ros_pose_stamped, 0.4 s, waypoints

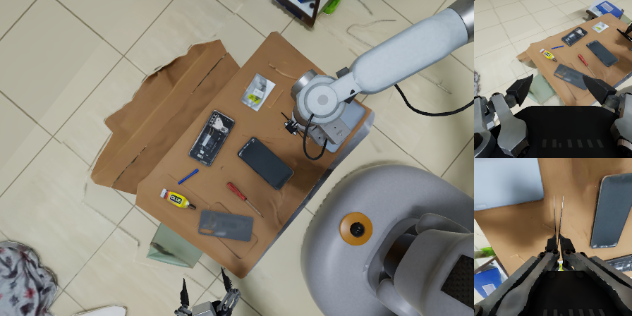R 420 -147 53, 0 1 -100, 24 97 0, 7. L 417 306 162, 57 -45 -68, -61 -79 0, 92. Camera 476 66 966, 3 -5 -100, -83 -55 0
right_pose: {position: {x: 0.4202, y: -0.1468, z: 0.0526}, orientation: {x: -0.119, y: -0.993, z: -0.003, w: 0.002}}
right_gripper: {position: 0.0074}
left_pose: {position: {x: 0.4166, y: 0.3056, z: 0.1618}, orientation: {x: 0.868, y: -0.297, z: 0.375, w: 0.130}}
left_gripper: {position: 0.0922}

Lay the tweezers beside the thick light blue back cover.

right_pose: {position: {x: 0.3906, y: -0.1182, z: 0.0370}, orientation: {x: -0.076, y: -0.997, z: 0.000, w: 0.004}}
right_gripper: {position: 0.0000}
left_pose: {position: {x: 0.4167, y: 0.3055, z: 0.1619}, orientation: {x: 0.868, y: -0.297, z: 0.376, w: 0.130}}
